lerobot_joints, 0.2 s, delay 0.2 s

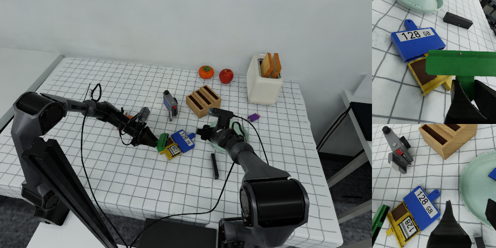R joints 13 79 -35 40 9 -21, 331 -195 111, 64 25 -72, 9 -96 -25, 47. L joints -16 114 -58 -74 61 109, 281 23 63, -14 -83 -55, -93 -8 37, 20. Camera -158 -172 766, 61 9 -78, 16 -99 1
{"right_j1.pos": 13.3, "right_j2.pos": 78.7, "right_j3.pos": -35.3, "right_j4.pos": 39.5, "right_j5.pos": 8.8, "right_j6.pos": -21.4, "right_grip.pos": 47, "left_j1.pos": -15.9, "left_j2.pos": 113.7, "left_j3.pos": -57.7, "left_j4.pos": -73.8, "left_j5.pos": 61.0, "left_j6.pos": 109.5, "left_grip.pos": 20}

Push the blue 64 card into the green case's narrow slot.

{"right_j1.pos": 21.0, "right_j2.pos": 88.7, "right_j3.pos": -37.8, "right_j4.pos": 63.9, "right_j5.pos": -17.3, "right_j6.pos": -30.1, "right_grip.pos": 48, "left_j1.pos": -15.9, "left_j2.pos": 113.7, "left_j3.pos": -57.7, "left_j4.pos": -73.8, "left_j5.pos": 61.0, "left_j6.pos": 109.5, "left_grip.pos": 0}
